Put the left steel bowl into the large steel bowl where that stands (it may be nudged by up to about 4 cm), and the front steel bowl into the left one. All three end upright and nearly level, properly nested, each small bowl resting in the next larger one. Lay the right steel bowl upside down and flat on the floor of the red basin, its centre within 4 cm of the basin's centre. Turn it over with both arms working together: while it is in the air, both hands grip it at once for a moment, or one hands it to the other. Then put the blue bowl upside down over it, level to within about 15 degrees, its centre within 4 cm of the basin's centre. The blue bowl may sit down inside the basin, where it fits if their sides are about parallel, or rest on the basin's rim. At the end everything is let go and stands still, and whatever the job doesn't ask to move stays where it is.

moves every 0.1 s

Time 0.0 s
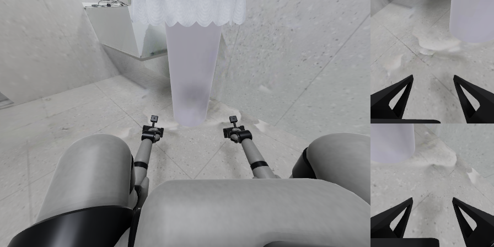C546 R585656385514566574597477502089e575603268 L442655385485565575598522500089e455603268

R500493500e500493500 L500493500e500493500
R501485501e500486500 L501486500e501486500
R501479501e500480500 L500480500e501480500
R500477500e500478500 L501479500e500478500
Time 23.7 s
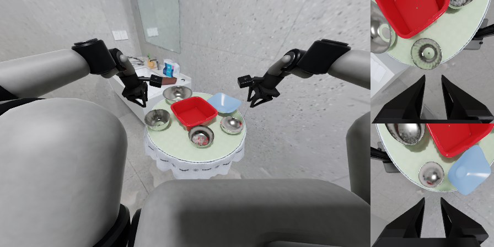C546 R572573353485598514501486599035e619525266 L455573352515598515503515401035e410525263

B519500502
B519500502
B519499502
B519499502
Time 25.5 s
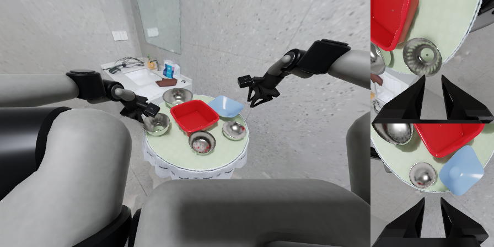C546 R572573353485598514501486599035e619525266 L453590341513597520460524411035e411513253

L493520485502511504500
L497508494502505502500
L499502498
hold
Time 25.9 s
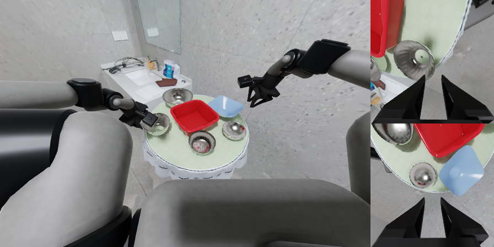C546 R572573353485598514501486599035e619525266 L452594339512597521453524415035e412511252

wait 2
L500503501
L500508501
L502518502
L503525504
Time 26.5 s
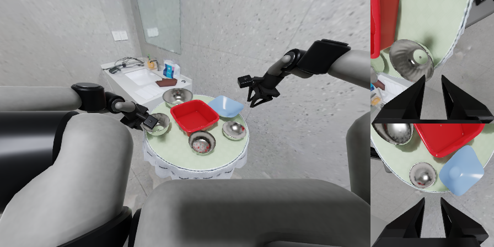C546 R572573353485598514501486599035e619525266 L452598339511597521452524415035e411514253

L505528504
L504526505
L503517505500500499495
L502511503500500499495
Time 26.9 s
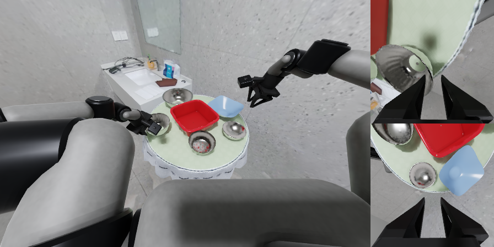C546 R572573353485598514501486599035e619525266 L453608340512597521452524415032e409523256

L500504502500500500485
L500501502500500500488
L500499502500500500476
L499499501500499500483
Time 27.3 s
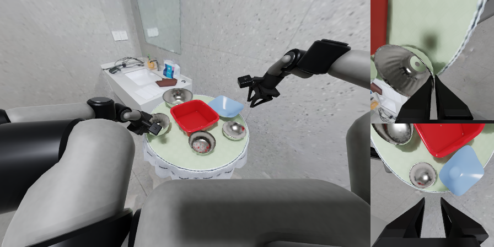C546 R572573353485598514501486599035e619525266 L454608341513597521452525416005e408524256

L499499501500499500495
L500499500
hold
hold
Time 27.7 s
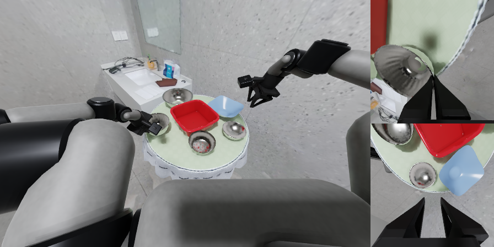C546 R572573353485598514501486599035e619525266 L453608341512597522453525415003e408524256

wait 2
L501493501
L501488501
L501471504
L502455508500499500498
L504439514501498501498
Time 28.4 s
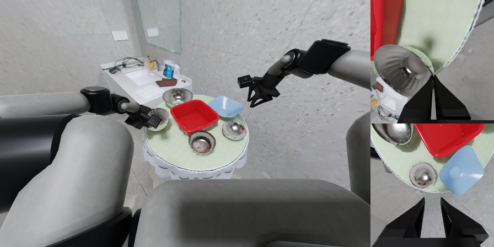C546 R572573353485598514501486599035e619525266 L454597342513597520455524414003e409521256

L507435515
L512444525501496501498
L518456534501494500498
L528477545501492498498
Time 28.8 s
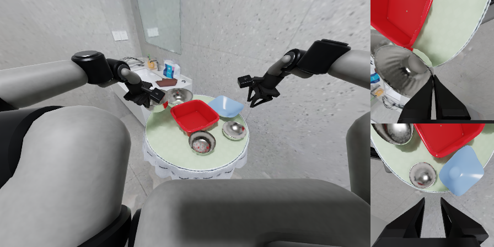C546 R572573353485598514501486599035e619525266 L458576354508597523461524411003e410527263

L537491552500491498498e522552561
L543497558500490497498e537530565
L543489562503491499498
L540485566506490499498
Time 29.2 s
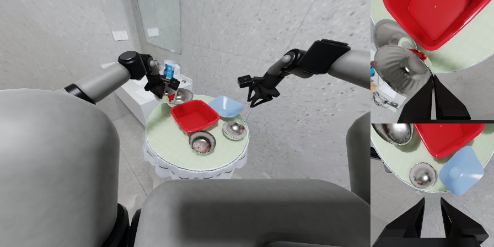C546 R572573353485598514501486599035e619525266 L470578377506597524476524406003e423542286

L542502558502491499498e554498551
L539513550499492499498e554492542
L534511549501492500498
L525503538503494499498
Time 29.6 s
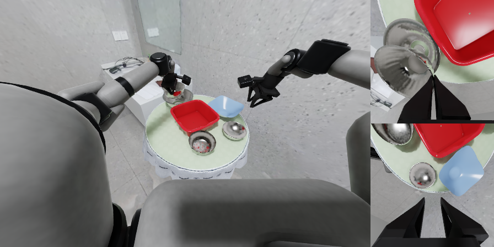C546 R572573353485598514501486599035e619525266 L481586396503598521489521403003e441543302

L521498526503497499498
L511497512e515489507
L503496506e505489502
L500493503
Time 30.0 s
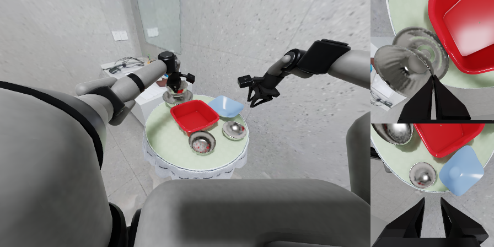C546 R572573353485598514501486599035e619525266 L485586400503598522491522403003e448541305

L498496503
L499496503
L498495502
L499495502
L498497502
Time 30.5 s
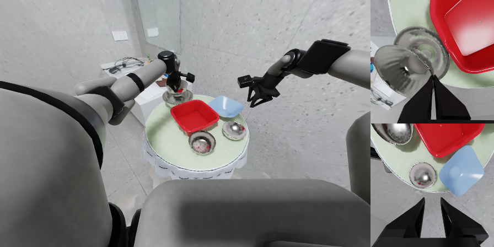C546 R572573353485598514501486599035e619525266 L485585401503597523491523403003e448541305

hold
hold
hold
L500505500
L500510501499502499498
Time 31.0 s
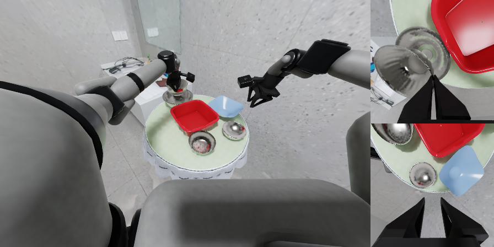C546 R572573353485598514501486599035e619525266 L485585401503597524490524404003e448541305

L500523501498503499498
L498533501498503499498
L502539498497502499498e504508501
L504537498e505507501
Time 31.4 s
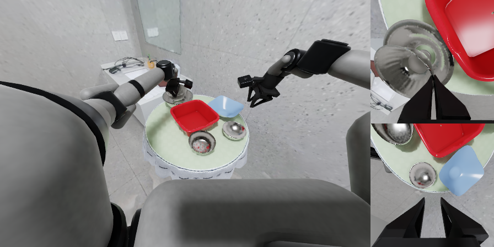C546 R572573353485598514501486599035e619525266 L483597402504597522488522403003e449544305

L504528498
L505518500
L505511499
L503508499
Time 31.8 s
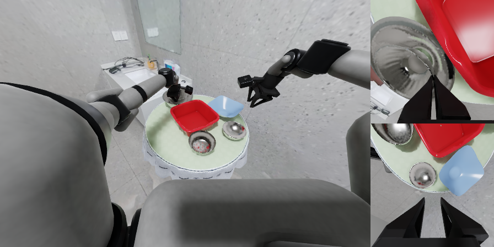C546 R572573353485598514501486599035e619525266 L484604402505598522488522403003e450547305

L502505499
L502503499
L503502499500501500514
L503502499500501500511
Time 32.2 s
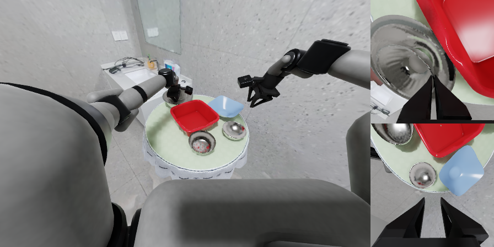C546 R572573353485598514501486599035e619525266 L484604402505597522488522403008e450547305

L502502499500501500508
L501501499
hold
hold
L500496498
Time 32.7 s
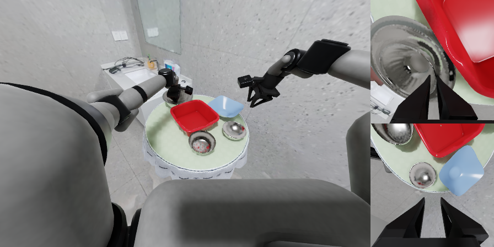C546 R572573353485598514501486599035e619525266 L484604402505597522487523403012e450547305

L500491497
L501480490500502500500
L497474484499504500500
L499468469499511500524
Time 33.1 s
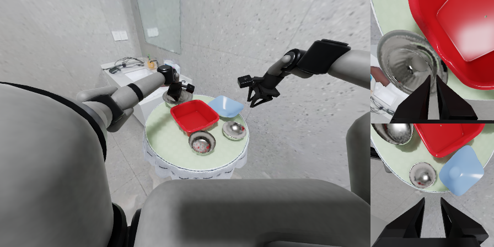C546 R572573353485598514501486599035e619525266 L487597397508597523481524405017e444544303

L501466459500516500524
L503474446500522501515
L502481440500525501500e459475467
L503491435500528501500e462476465
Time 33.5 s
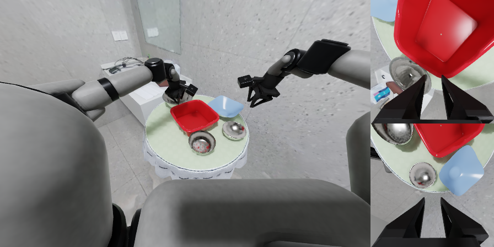C546 R572573353485598514501486599035e619525266 L492587376516597520450525417035e429537292

L503496436501528500500
L505501436501528500500
L506506435501528500500
L507513435500527499500
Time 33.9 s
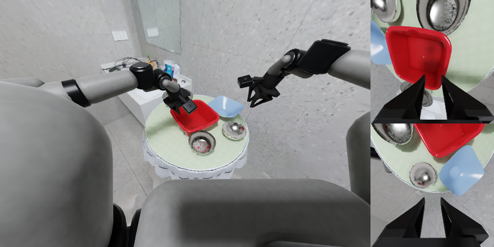C546 R572573353485598514501486599035e619525266 L497587350524596515421528446035e420531280

L507517436501527499500
L506519443501525500500
L506519448500522500500
L504513464500515500500
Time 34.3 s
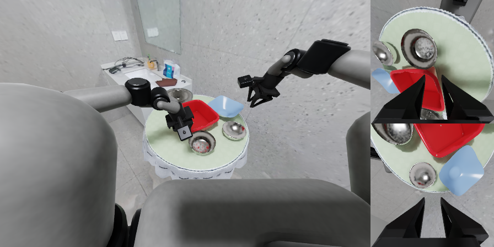C546 R572573353485598514501486599035e619525266 L501594328529595507408530476035e416529273

L502509475500510500500
L500504489500504500500
L499501496e501493498
Le501493499
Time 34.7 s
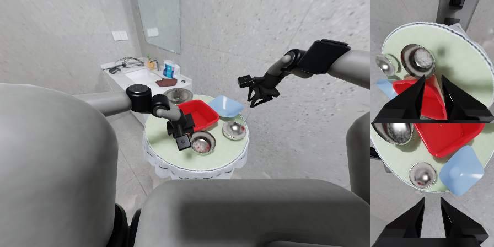C546 R572573353485598514501486599035e619525266 L502597322530595504406530482035e415529271

L498498501
L498497503
L499498501
hold
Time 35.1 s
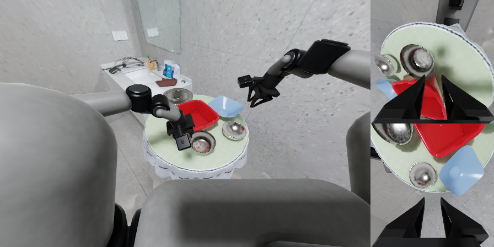C546 R572573353485598514501486599035e619525266 L502596323530595504406530482035e415529272

hold
L500503501
L501508502
L503517503
L507523502
L509526501e506512511
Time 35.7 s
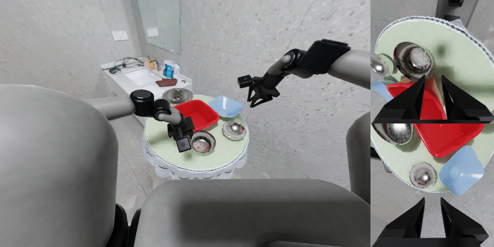C546 R572573353485598514501486599035e619525266 L502603324529596505406529482035e416532273

L509524501e506510510
L507516501500501499495
L506507503501500499495
L503503501501500500485
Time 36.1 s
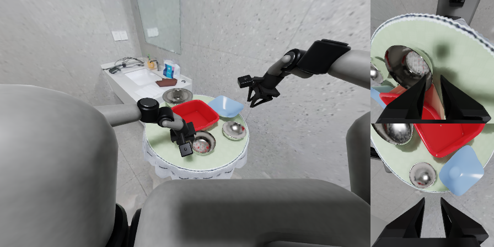C546 R572573353485598514501486599035e619525266 L504609324529595505406530482028e417535276

L502501501501500500488
L502499500500500500476
L503498500500500500482
L502498500500500500494
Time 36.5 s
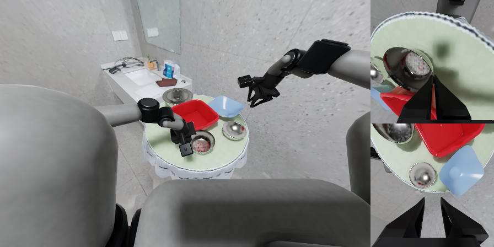C546 R572573353485598514501486599035e619525266 L504609325529595506406530483004e418535276

Le502494502
Le502495502
hold
L502499500
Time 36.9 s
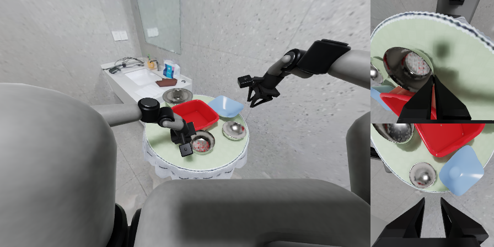C546 R572573353485598514501486599035e619525266 L504609325529596506406530483004e418534276

hold
hold
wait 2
L502499496
L503498493
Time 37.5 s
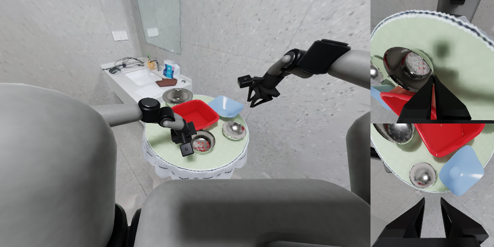C546 R572573353485598514501486599035e619525266 L505609325529595506406530482004e418534276

L506496484
L508494477
Re498491499 L505483479
Re497490499 L502473484500499501497e499472491
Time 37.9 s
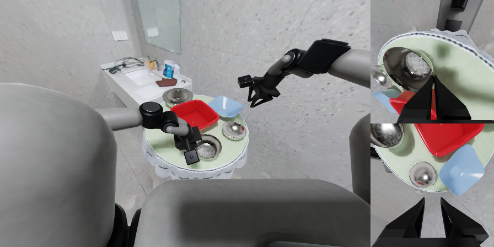C546 R572573352486598513502487599035e619524266 L509606316531595504407531482004e417532274

R499497501 L498457499500496501497e501461489
R499498501 L495445510501494501497
L491443528503489501497
L488450534502486502497
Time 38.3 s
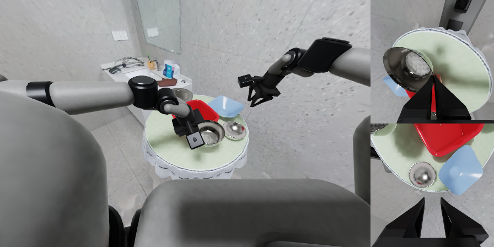C546 R572573353486598514501486599035e619523265 L509586321530595508409531473004e418520271

L485467545500482501497
Re497490498 L482480556500478501497e508489509
R500503497502498500500e498486492 L482491562500475501497e511497517
R501503496505495500500 L485495562500475501497
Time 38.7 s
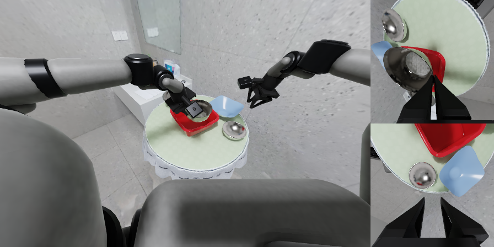C546 R572574353485598516499484599035e618519263 L501578344525595518423530445004e421517275

R504514488510490501500 L486498563500474500497
R506525480512486501500 L485499564500474500497
R511534472514483500500 L485504562499475500497
R512539470516481501500 L487505563499475500497
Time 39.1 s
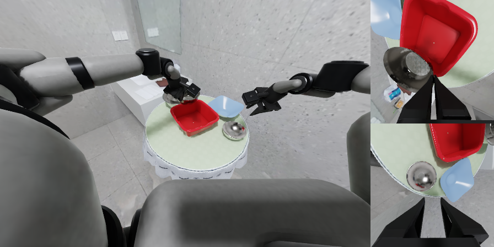C546 R573582347476592532477462590035e617510252 L493579370517595526449531420004e428522287

R512540469518479501500 L487509563499475500497
R512539469518479501500 L488512562499475500497
R509534471516482501500 L490514556499477500497
R508530475513484501500e501505496 L493514550499479500497
